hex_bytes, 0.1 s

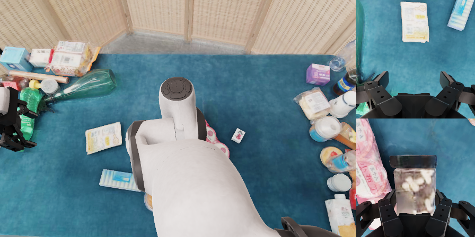R -12 785 268, 0 100 1, -94 0 -34, 60. L -444 671 249, 25 97 5, 18 0 -98, 85. Camera 845, -2 92 39, 100 2 0

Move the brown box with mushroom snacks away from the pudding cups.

8017FE7CF800800800C2E800800800800800800003
